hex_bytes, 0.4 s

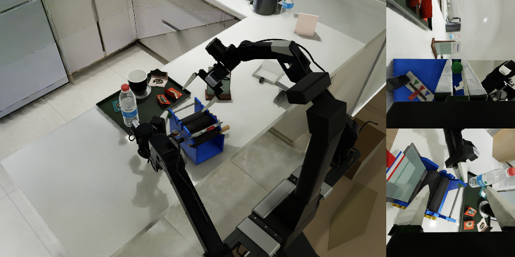R 2 931 961, -71 57 -41, -70 -52 49, 98. L -109 1026 959, 32 2 95, -3 -100 3, 15. Camera 1148, 0 75 66, 100 0 0

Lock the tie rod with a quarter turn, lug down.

8008008008008008000007FE7FD7F47727F08B5FFF
